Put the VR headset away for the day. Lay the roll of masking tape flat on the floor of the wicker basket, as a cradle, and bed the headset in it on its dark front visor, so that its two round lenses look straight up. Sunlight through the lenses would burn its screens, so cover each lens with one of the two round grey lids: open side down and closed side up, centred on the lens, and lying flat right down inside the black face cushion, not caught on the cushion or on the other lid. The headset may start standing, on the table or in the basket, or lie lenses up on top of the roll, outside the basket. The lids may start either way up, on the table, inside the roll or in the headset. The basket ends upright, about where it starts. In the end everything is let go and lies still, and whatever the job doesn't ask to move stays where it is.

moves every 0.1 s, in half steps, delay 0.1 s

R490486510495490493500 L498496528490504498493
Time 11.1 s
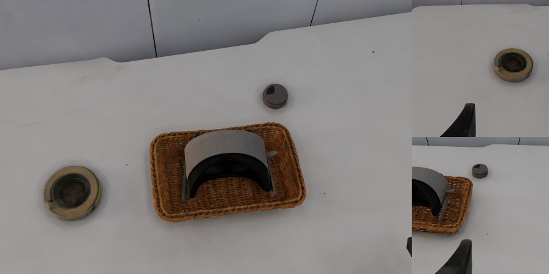C562 R583659300476550583596503527100 L434657270483552584598499521100

R479474520491482486500 L494490558480508498493
R476468524491480484500 L494484566478510497500
R473464529493476484500 L496482577480512498493
R470462532493474484500 L496486583480512496493
R470462532493474484500 L496490583480512498500
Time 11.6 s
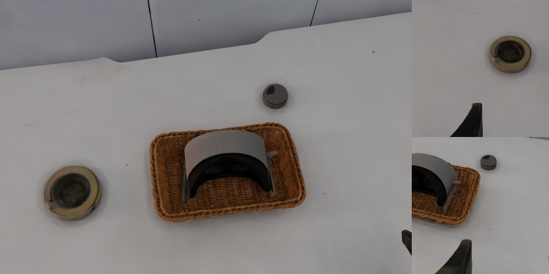C562 R579655303471558576593497537100 L433657280489565575599500515089

R469464538496476483500 L498498585482510498493
R466466542496476483500 L499506588482508498493
R466470544496476483500 L495510587484508501500
R462472545495474487500 L502518586484508499493
R459474546497474487500 L506526585484510499493
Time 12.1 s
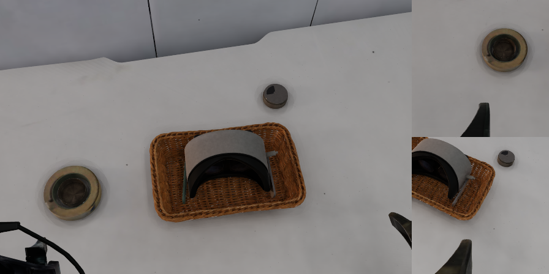C562 R573650310467567566584489553100 L433660296495577564600500508079

R457476548497472487500 L508532586484510499500
R470482536498480491500 L507522563490508500500
R469484538500482492500 L510526559490508500493
R466486542498480491500 L511536562488508499493
R459486548498476489500 L513546570485510501500
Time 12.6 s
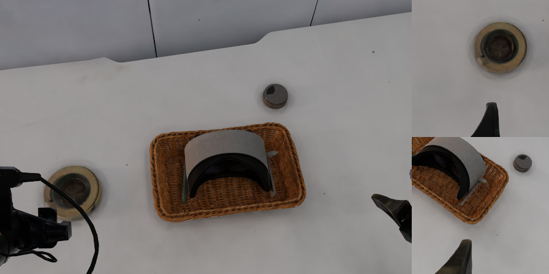C562 R566647318463573557574485566100 L434668309499585552600500502069

R467488538500480492500 L510532555492508500500
R463494539499480494500 L511538552492508500493
R456498544497478493500 L513546554489508502493
R448500552496474491500 L517558561487508501500
R460498541499482494500 L512542548492506500500
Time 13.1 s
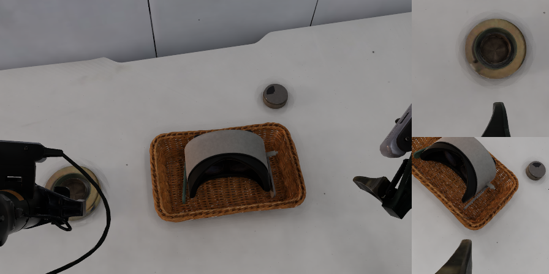C562 R559648326461578548562484577100 L436679319502591542600500496061

R459502540499480494500 L513544544494506501493
R454510543497478493500 L515552544492508500493
R446512552498474491500 L518566549489510502500
R457508540499480496500 L514548538491508502500
R455512539499480496500 L515550534492506500493
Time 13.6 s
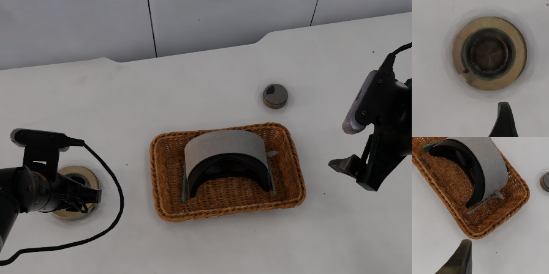C562 R551651334460583538548484586100 L439692326503594533600500491054

R450518542497478495500 L517558534491508502493
R440524548497474493500 L521572537489508502500
R455518537499480496500 L516554530493508503500
R454522533498480498500 L517554526493508503493
R449528536497478497500 L516562528491508502493
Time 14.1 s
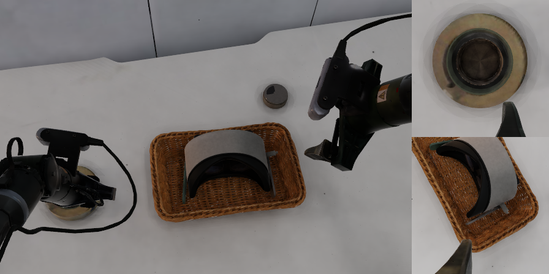C562 R542657342459587528535486593100 L442704331504597525599499487046

R440536542497474495500 L520576529489508502500
R454526533498480498500 L515558524494506501500
R453532529498480498500 L511528517
R448538532497478497500 L505506513
R441546534497476497500 L503498513
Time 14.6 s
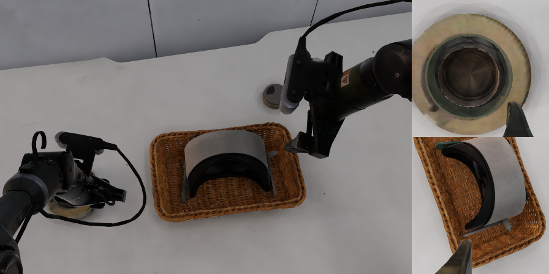C562 R533665349459589518519489598100 L444716333504598519599499484041

R440554532497474497500 L504498511
R441558528497474497500 L504500509
R443554525497476497500 L504500509
R457536519498482500500 L503500507
R464530515500486500500 L501500504
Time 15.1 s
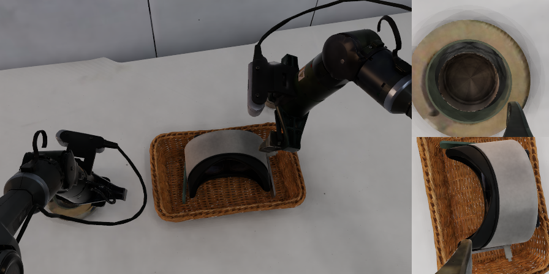C562 R523677354460591507504494600100 L444715334504598519599499484041

R467526511500486500500
R469526510500488500500
R471522510500490502500
R476518507500490502500
R478514507500492502500
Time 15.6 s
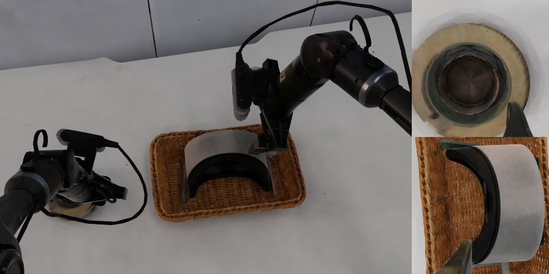C562 R519684356461592503496495600100 L444715335504598520599499483041

R480510506500492502500
R480510506500494502500
R483510504500494500500
R483510502500494500500
R486506499
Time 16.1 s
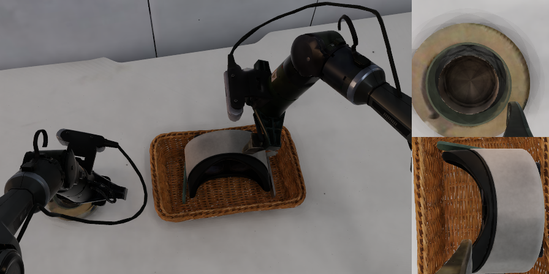C562 R516687357461592501493496600100 L444715335504598520599499483041

R490502498
R492498498
R494498501
R494498501
R496498501
hold
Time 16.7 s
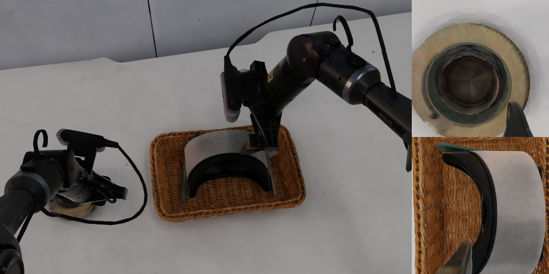C562 R515687357461592500491496600100 L444715335504598520599499483041

hold
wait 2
R489528495493500496500 L501522504
R479552493490500492500 L502540511
R479556493490500492500 L502542511
R483554494492502492500 L502540509
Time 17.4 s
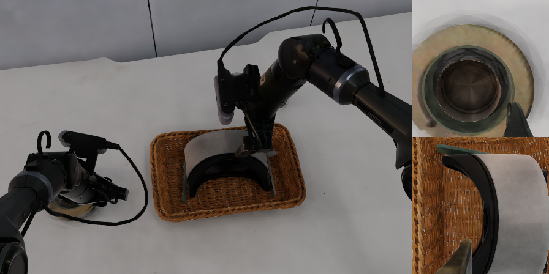C562 R512692357462593497489499599100 L444719336504598519599500483041

R488544499493504492500 L502534509
R491538502495504495500 L502530509
R493530503497504495500 L503522507
R497526503 L503516505
R497522505 L503512503
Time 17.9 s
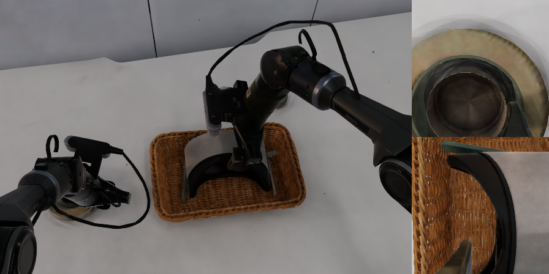C562 R510701355466594491489505599100 L444726337503598520598500482041

R496520507 L503514503
R497520505 L504514501
R500518502 L502510500
R502518502 L502504500
R500520502
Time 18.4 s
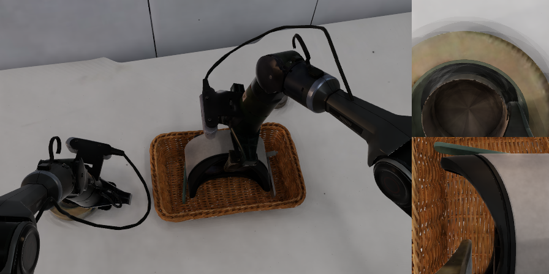C562 R508704355466594492490505599100 L444729337503598520598500482041

R502518502
R502514500
R502510500
R502506502
R503506503
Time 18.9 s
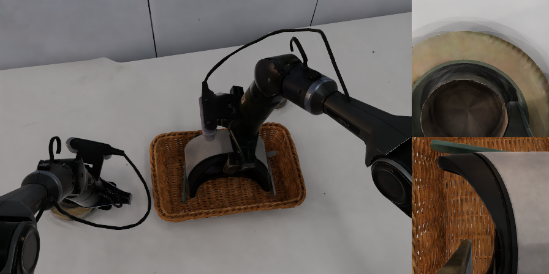C562 R508705355466594492490505599100 L445729337504598520599500483041

R504506501
R502504500
hold
hold
hold
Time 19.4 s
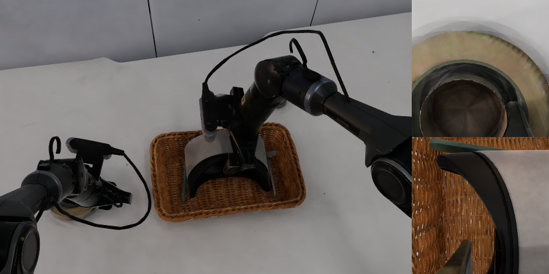C562 R508706355466594492491505599100 L445729337504598520599499483041

R502500500500500500460 L500500500500500500460
R502500500500500500460 L500500500500500500460
R502500500500500500460 L500500500500500500476
R502500500500498500460 L500500500500502500482
R502500500500498500460 L500500500500502502483
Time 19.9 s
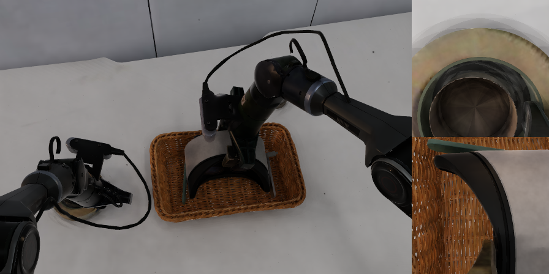C562 R508706355466594493491504600070 L445729337504598520599499483019

R502500500500500500460 L500500500500502502483
hold
hold
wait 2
R497478503503500503490 L500478498
R492456508505500505490 L500454498
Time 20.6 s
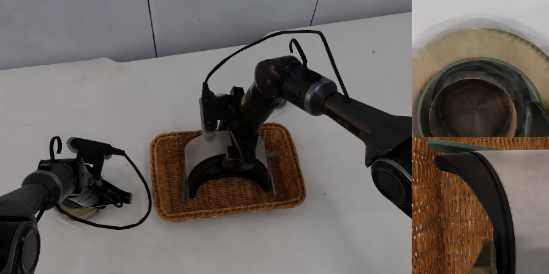C562 R508706355466594493491504600070 L445729337504598520598500482018

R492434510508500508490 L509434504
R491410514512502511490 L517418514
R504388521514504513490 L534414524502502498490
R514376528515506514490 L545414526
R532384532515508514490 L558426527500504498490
